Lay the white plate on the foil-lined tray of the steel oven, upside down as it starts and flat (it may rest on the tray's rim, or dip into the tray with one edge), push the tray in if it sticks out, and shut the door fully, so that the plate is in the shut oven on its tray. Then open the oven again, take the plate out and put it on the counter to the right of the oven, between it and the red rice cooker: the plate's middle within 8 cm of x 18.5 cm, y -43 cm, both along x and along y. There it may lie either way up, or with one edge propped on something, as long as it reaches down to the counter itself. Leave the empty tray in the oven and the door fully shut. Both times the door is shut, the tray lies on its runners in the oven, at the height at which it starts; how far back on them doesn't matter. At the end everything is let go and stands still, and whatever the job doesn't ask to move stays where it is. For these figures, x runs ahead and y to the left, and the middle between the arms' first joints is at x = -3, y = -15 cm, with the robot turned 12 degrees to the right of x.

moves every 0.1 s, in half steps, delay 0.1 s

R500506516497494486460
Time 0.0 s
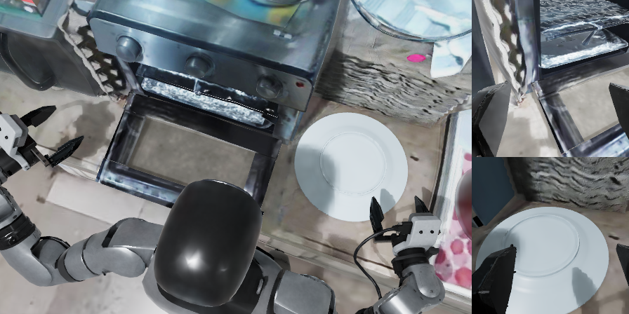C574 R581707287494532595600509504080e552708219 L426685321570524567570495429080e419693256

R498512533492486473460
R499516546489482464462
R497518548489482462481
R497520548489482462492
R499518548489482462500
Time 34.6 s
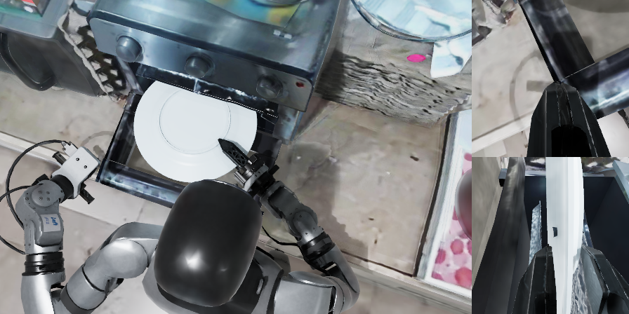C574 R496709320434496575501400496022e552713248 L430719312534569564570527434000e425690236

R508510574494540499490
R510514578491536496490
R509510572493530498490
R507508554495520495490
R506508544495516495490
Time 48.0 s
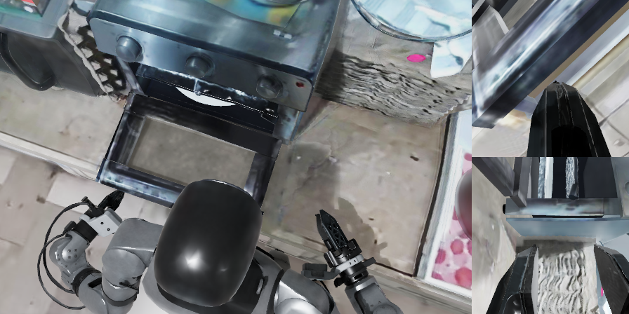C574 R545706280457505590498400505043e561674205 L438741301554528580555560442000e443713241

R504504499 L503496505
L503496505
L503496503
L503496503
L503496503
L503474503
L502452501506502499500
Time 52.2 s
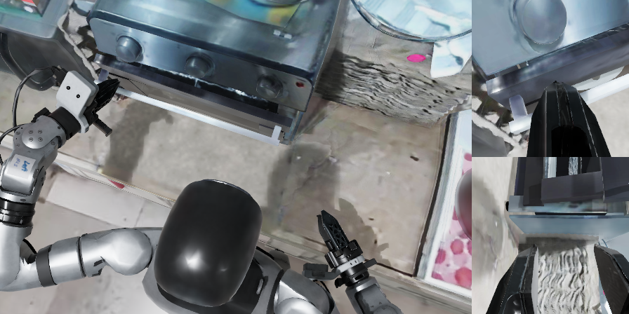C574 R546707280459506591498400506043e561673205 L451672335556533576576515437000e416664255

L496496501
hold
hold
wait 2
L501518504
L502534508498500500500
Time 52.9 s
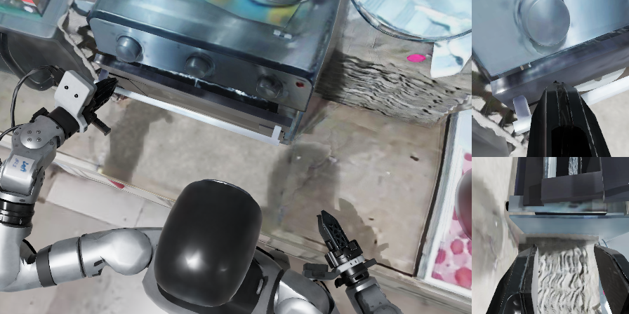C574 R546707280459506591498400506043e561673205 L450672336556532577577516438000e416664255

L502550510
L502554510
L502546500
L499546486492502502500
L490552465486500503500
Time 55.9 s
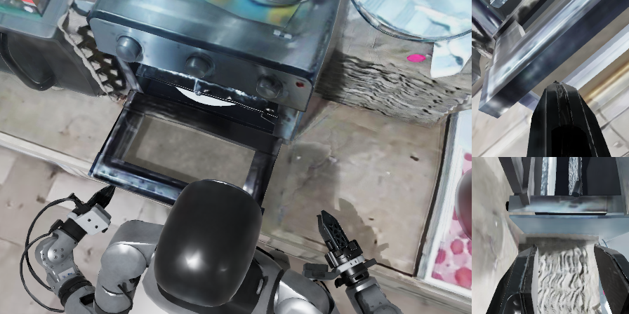C574 R546707280459506591498400506043e561673205 L437729300553528580558557442000e442706232

L514544505507508504500
L513524503505506503500
L510518500502506501500
L507516496502506501500
L505514495
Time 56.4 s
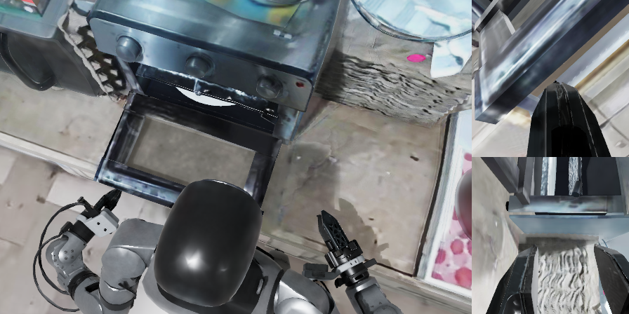C574 R546707280459506591498400506043e561673205 L438738300553527580557560443000e442711238

L501506487
L498498484
L497492486
L499492486
L501494485e500500500
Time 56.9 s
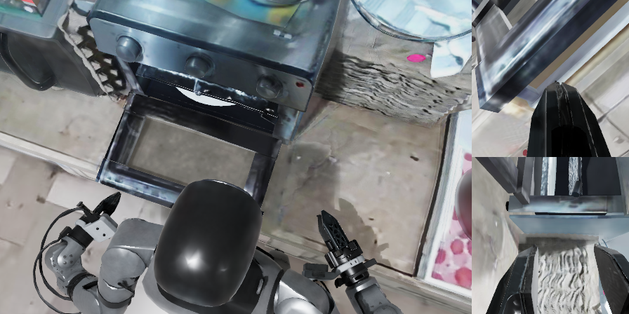C574 R546707280459506591498400506043e561673205 L436740298553528580556560442000e441711240

L501494485e500500500
L497492488
L498492492
L501492496
L504494499
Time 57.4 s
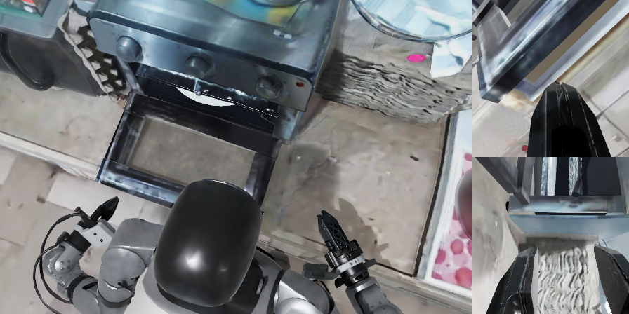C574 R546707280459506591498400506043e561673205 L435740295553527580556560443000e441711240

L504494499
L504494501
L506494501
L504494501
L502496500
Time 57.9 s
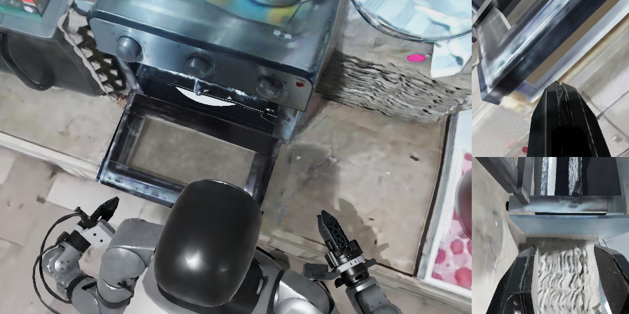C574 R546707280459506591498400506043e561673205 L436740295554527580555560442000e441711240

hold
hold
hold
hold
R478502522500492502500
R459504543500484502500
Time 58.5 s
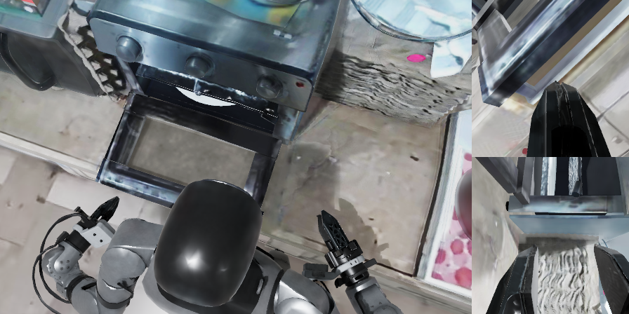C574 R546707280458506591497400506043e562674205 L436739295555526579555560442000e441711239

R442506557499478502500
R456510539495484503500
R450510532495492503500
R440508535497496503500
R428502544
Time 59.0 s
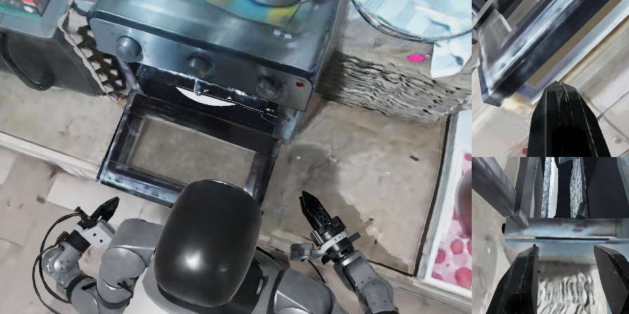C574 R536708291449506586497400505043e565683212 L436739295555526579555560442000e441710239

R443504530
R443506530
R437504536
R426500544
R445502528
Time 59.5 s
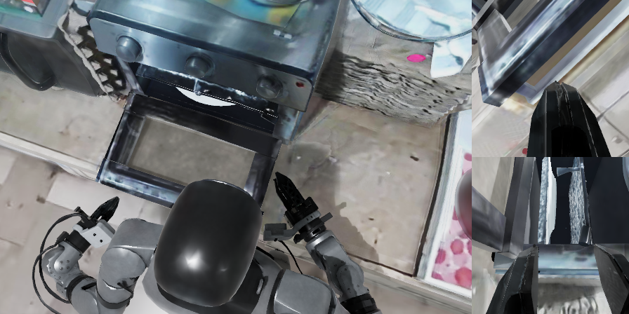C574 R523709300449505586499400505043e562697218 L436739295555526579555560442000e441710239

R450504532498500499500
R447502544498504499500
R440498558500506500500
R447506562497508497500
R452506565497510497500
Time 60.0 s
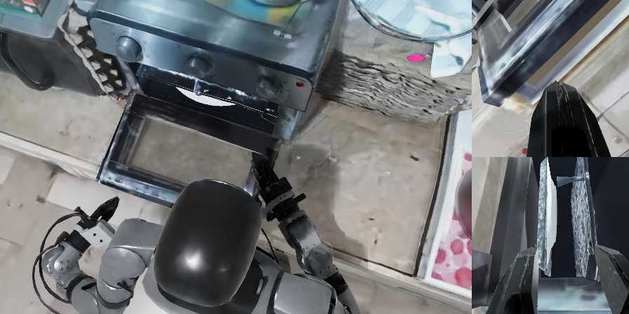C574 R512709311452506588501400507043e554710229 L436739295555526579555560442000e441710239

R458506566497512497500
R461506567499514496500
R461504571499516496500
R472502546501510496500e466508547 Le500500500
R475500541501508496500
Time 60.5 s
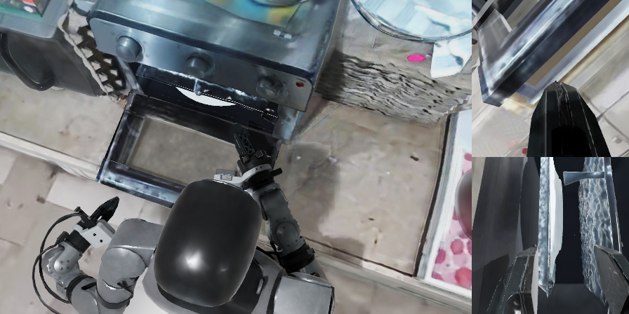C574 R504711326462508592502400510043e542717243 L436739295555526579555560442000e441710239

R483496523e490498529 Le500500500
R476492539502506500500
R475492543502506501500
R475490549504506501500
R481490533
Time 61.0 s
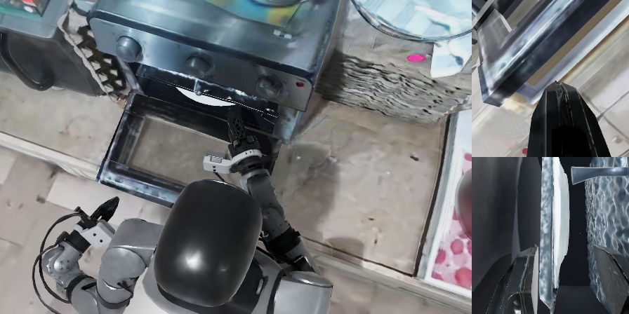C574 R501712334468510594503401512043e536717251 L436739295555526579555560442000e441710239

R487486530506504499500
R486484526506504501500
R484482527506502501500
R485482522506502499500
R484480520506500499500
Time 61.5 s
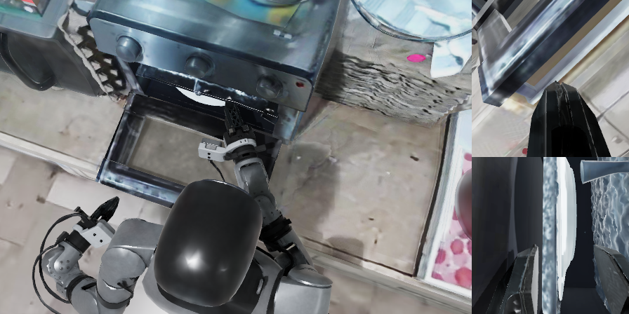C574 R500714341473511596503401513043e533716256 L436739295555526579555560442000e441710239

R484478518506500501500
R483478516508500500500
R484478512508498500500e498492517 Le500500500
R484478512508498500500
R483476508508496500500
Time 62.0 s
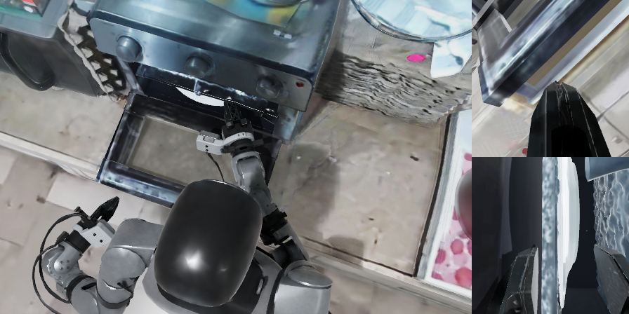C574 R500714344476511596504401513043e531715259 L436739295555526579555560442000e441710239

R482478502506496501500
R482474500506496501500
R482474500508496500500
R482474500508494500500
R482474500508494498500
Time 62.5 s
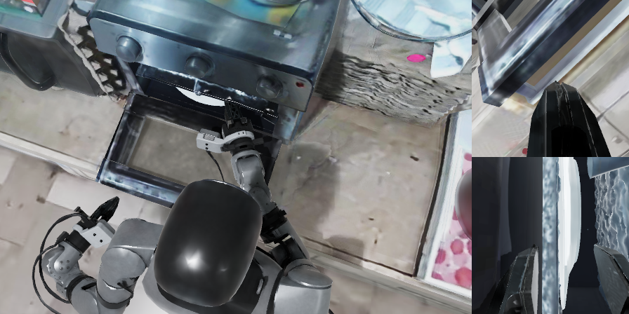C574 R500714345477511597504401513043e531715260 L436739295555526579555560442000e441710239

R485480499506496499500
R492488500
R496494499
R498496500
hold
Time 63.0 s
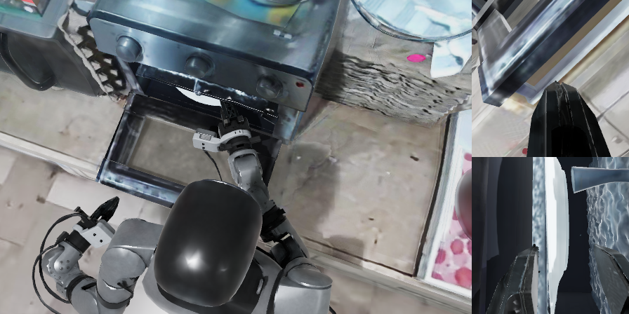C574 R498711345474509596504401510043e531715261 L436739295555526579555560442000e441710239

hold
hold
hold
R500500500500500500460
R500500500500500500460
R500500500500500500471
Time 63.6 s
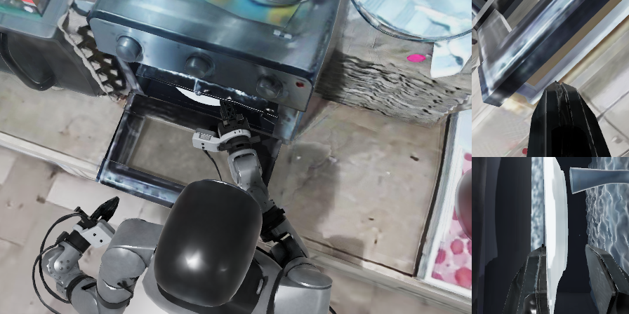C574 R497712345474509596503401511020e531715261 L436739295555526579555560442000e441710239

R500494500502500501490
R500496500502500501491
R500496500502500501491
R500496500502500501491
R500496500
hold
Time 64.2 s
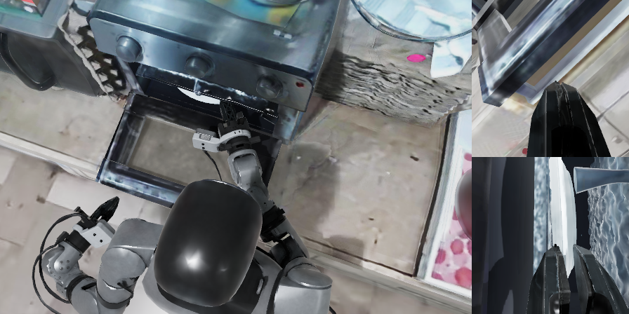C574 R497712345475510596503401511010e531715261 L436739295555526579555560442000e441710239

hold
hold
R500498484500494500491
R501498469500492500491
R497496462500488500491
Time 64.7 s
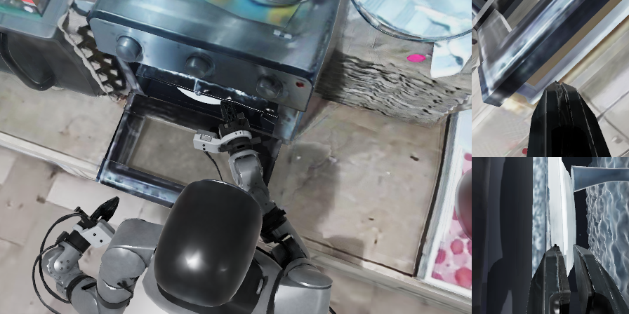C574 R498712344474509596504401510009e531715260 L436739295555526579555560442000e441710239

R492498475500490500491
R493498479500492500491
R493500479498492500491
R497500478498492499491
R495502479498494499491
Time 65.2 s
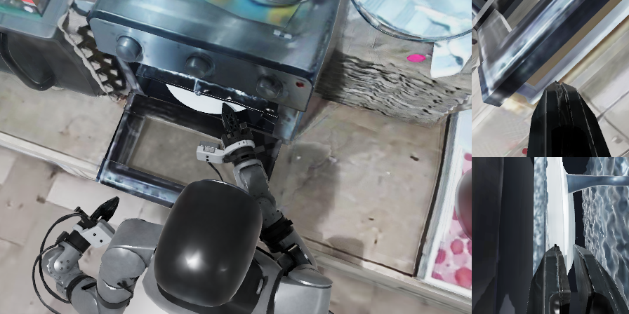C574 R498711338469508595503400509009e535716256 L436739295555526579555560442000e441710239

R495504481498494499492
R495504481498494499492
R498504482498494499492
R497504488
R497504495
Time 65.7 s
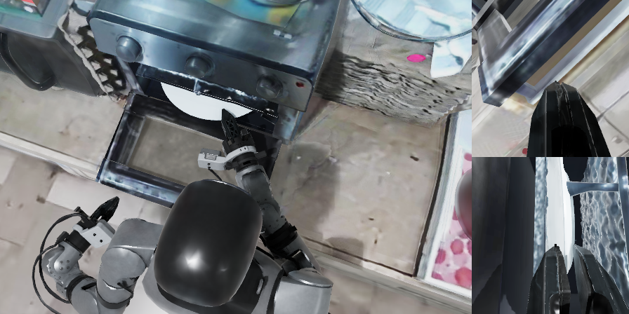C574 R498710335466508594503400509009e536717253 L436739295555526579555560442000e441710239

R497506497
R497506497
R497506497
R497506497
R500506498
R500506498
R500504498
R500504500
R500504500
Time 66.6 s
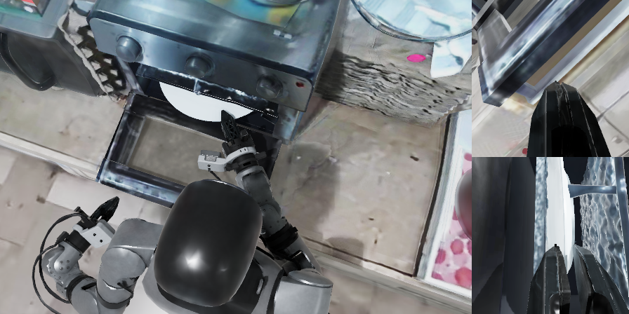C574 R498710334465508593502400509009e537717253 L436739295555526579555560442000e441710239

R500504500
R500504500
R500504500
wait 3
R500502500500500500536
R502502500500500500536
R502496501502500501526
R502496501502502500507
R504498501
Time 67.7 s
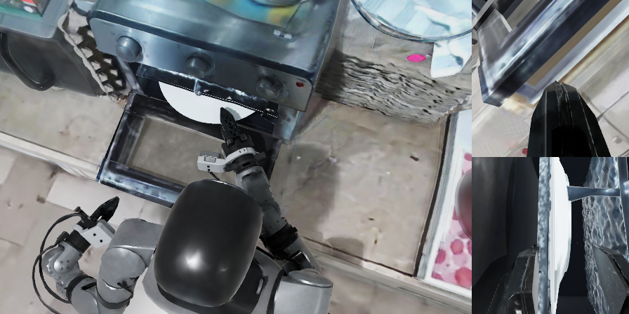C574 R497711334464509593502401510043e537717253 L436739295555526579555560442000e441710239

R504498501
hold
R500502502
R500506502
R503506522500502500500
R507506537499504502500
